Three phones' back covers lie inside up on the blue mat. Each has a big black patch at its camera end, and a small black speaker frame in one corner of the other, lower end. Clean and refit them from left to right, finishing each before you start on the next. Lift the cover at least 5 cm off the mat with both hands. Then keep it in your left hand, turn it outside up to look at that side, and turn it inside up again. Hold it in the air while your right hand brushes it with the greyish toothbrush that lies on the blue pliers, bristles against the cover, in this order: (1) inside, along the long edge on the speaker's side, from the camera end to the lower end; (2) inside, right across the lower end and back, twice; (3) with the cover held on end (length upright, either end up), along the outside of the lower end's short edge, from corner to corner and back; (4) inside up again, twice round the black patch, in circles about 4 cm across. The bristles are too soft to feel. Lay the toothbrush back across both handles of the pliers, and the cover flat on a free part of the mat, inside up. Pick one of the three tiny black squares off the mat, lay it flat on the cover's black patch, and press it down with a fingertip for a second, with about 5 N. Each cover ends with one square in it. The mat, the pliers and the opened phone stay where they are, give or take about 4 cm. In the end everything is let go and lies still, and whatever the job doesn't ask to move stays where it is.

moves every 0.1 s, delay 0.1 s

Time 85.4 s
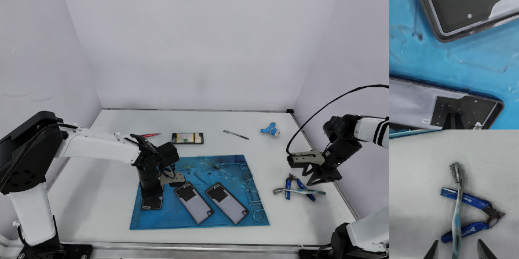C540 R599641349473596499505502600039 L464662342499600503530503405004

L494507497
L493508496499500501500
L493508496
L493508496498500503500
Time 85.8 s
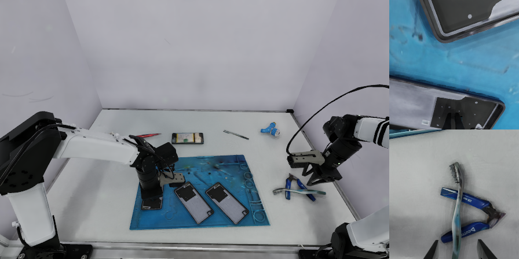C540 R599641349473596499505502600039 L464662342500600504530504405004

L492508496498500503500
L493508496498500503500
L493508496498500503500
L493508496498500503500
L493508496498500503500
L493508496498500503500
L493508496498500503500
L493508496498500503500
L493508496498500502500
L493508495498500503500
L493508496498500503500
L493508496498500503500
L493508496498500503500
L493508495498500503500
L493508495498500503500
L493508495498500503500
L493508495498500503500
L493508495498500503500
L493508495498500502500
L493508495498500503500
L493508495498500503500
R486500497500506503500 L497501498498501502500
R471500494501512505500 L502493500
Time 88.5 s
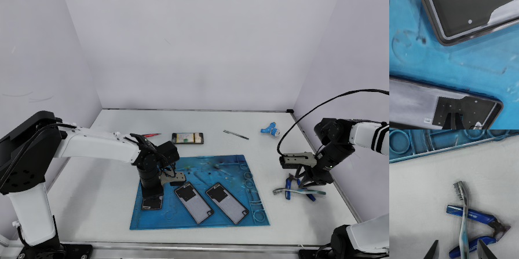C540 R590641347471596502513502599039 L465661343500600504530504405004

R464496496503517508540 L502479501499507494500
R463496496503517507540 L499474500497512490500
R456496495504518508539 L501467501496518484500
R451494495505519508515 L502463502496521481500
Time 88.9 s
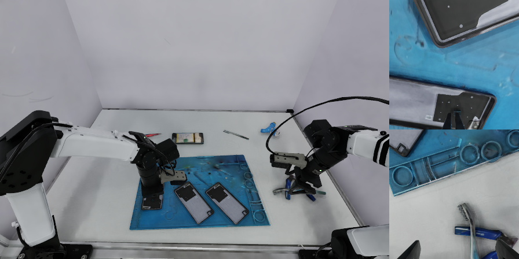C540 R579640344467594508525500597080 L466657343504600503524502403004

R454494499506522508510 L505467503495522481540
R456496501506523508500 L510473501494524482540
R471497506505520506500 L510482499495519487540
R471497507506520507500 L516484501495520485540
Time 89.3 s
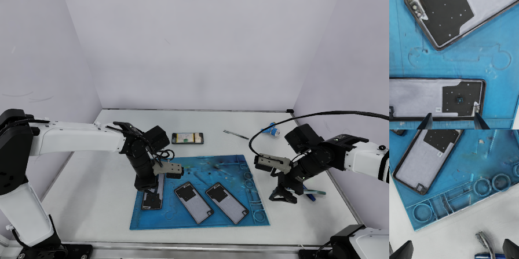C540 R564638340462591515534499594092 L467651344519598497507495400046

R468497507507521507500 L521487503494520484540
R474498507507517506500 L517489504495516487526
R467498504507516507500 L520491505494518486509
R467499507507519508500 L521490503494520484500
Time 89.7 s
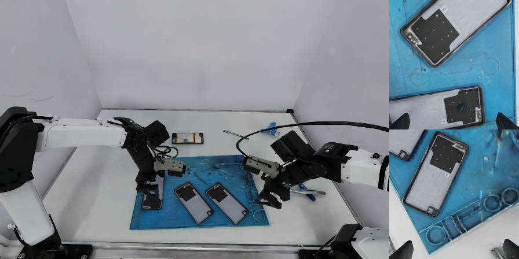C540 R554638338461590521544498590092 L471649345528595489491491401091

R472500507507516506500 L519489503494517485500
R467501505507515507500 L520489505494517485500
R466500508507517508500 L520489504494517484500
R471499509507516508500 L518489504495515486500
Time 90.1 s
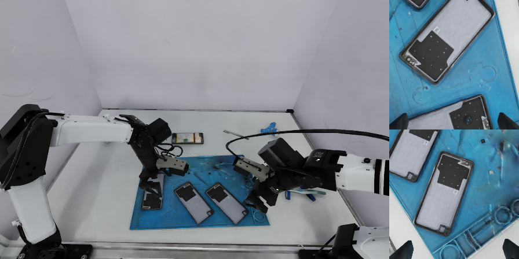C540 R545639336460588527552497585092 L476648346536591480475489404093

R465498505508515509500 L519490504494516485500
R462495506508516510500 L519489504493517484500
R467494508508515510500 L517488504494515485500
R461494505508514510500 L518489503493516484500
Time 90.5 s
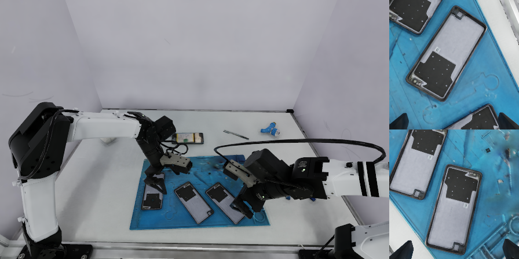C540 R536642334461586533559496581092 L482648349542586471460489409093

R457489507509515512500 L518487501493518483500
R461486510509514512500 L517486501494515485500
R457488506509513512500 L517488502493516484500
R456489506509515512500 L516487501491517483500
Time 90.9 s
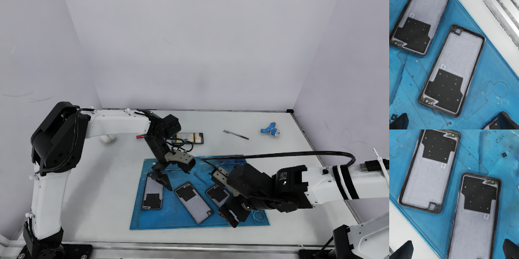C540 R527645330462585537564495577092 L488648350547580462446492416093

R463488508508513511500 L513487501492514485500
R461487505508513512500 L509492500492514485500
R465484508508514513500 L503493496492513487500
R463483510508514514500 L504492498492512486500
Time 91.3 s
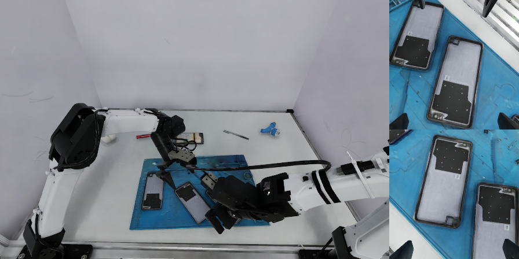C540 R518647328462582542569495572092 L493648351548573452434494425093

R466485508508512513500 L503493499493510488500
R475490508507511512500 L500497496492509489500
R482492509507510510500 L498498496492508490500
R485494510506509510500 L498499496492506491500
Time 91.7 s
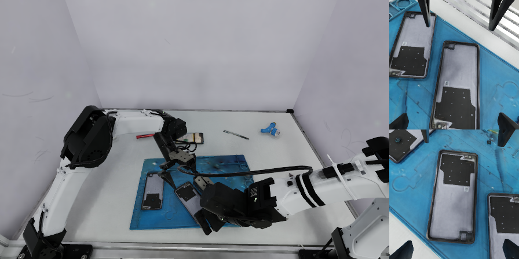C540 R511648328462579547574496567092 L494650351548568444426497433093

R487494509506508509500 L497499497492505492500
R487494509506507509500 L497498498493504493500
R489496508506507508500 L498496499493504493500
R490497507506507507500 L498497499493503493500
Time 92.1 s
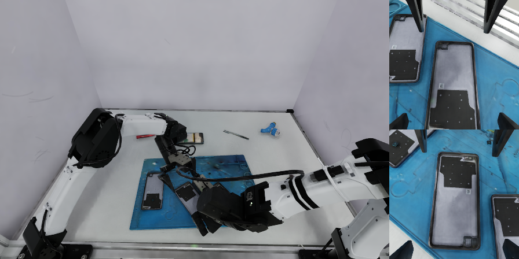C540 R509649328462578550577497564092 L494654350546564439421498438093

R491497507506506507500 L498496499493502494500
R493495507505506506500 L498493499494501495500
R494492507505505506500 L499490501495500495500
R495492508505505506500 L499488502495499495500
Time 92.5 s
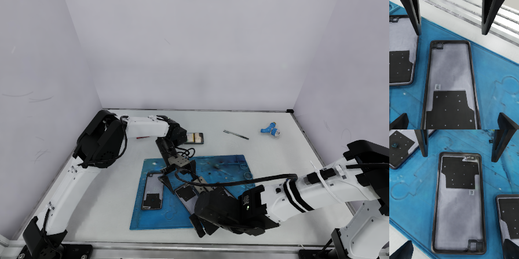C540 R508651328462577551578498562092 L493656349545562436419499442093

R495492507505504505500 L499488502495498496500
R495492507505504505500 L499490501495497497500
R497494506504503504500 L499491502495497497500
R498496504503503503500 L500494500496498498500
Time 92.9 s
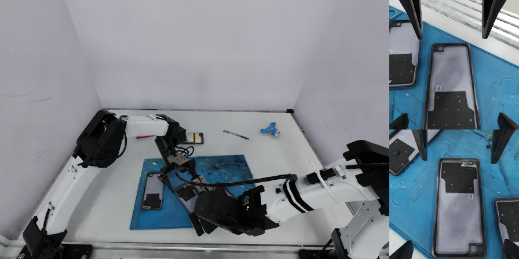C540 R507650329460575554580499561092 L493654350547559435419500441093

R500498503 L500496499
hold
R502502500
R502503499
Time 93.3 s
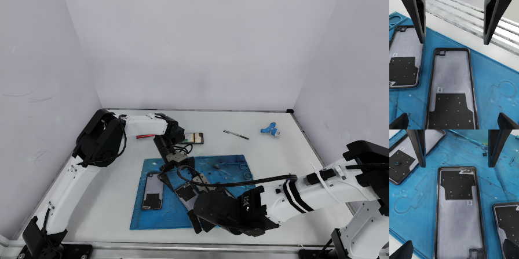C540 R506648330460572557581500559092 L493653349549556434420499440093

R502503499 L500502500
R502503499 L500502500
R502502499
R502502499
R502502499
R501502499
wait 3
R497509503500499501495 L502511500
R495516507500499503495 L504519499502500500500
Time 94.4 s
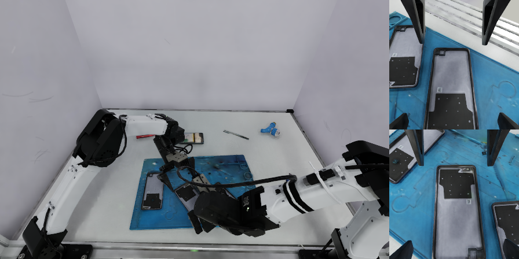C540 R507649330460572557581499559092 L493653349549556433420499440093

R493520509500499504500 L505524498
R491516508500498505500 L504524497
R490509508501499505500 L503520497
R491505506501498505500 L502517496
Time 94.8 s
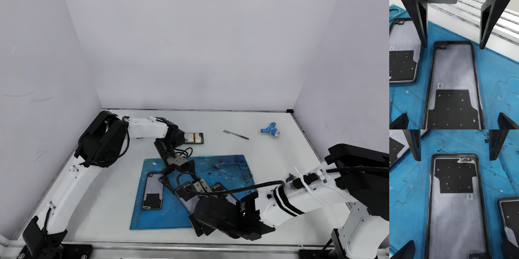C540 R507656331461572556581499558088 L494658350550557435420500440093

R493505504500498503500 L501514495
R496505503 L501512495
R497504502 L501510496
R499504501500498500500 L500508497
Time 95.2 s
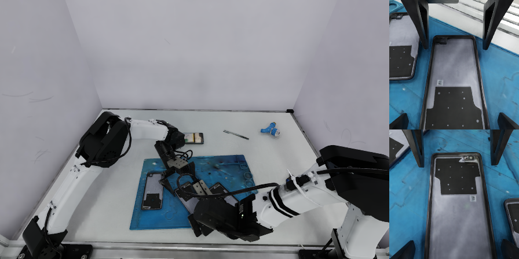C540 R506658332459572557581500558088 L494661350550557435420501440093

R501506500 L500507497
R500505500 L500506497
R499503500 L500505497
R499502500 L500504498
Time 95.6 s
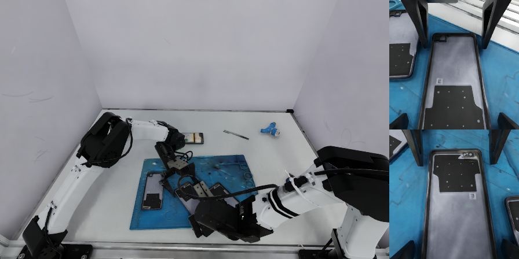C540 R507660332459572557581500558088 L494662350550557435420501440093

R499502500 L500503498
R499502500 L500503498
R499502500 L500503498
R499502500 L500503498
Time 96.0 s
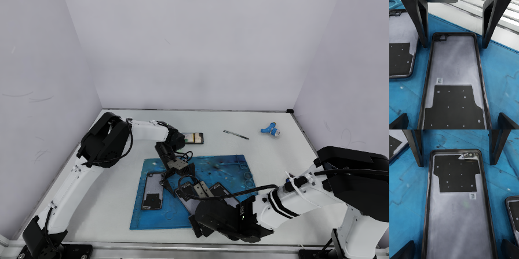C540 R506660332459571557581501558088 L494662350550557435420501440093

R499502500 L499503498
L499502498
L499502498
L499502498
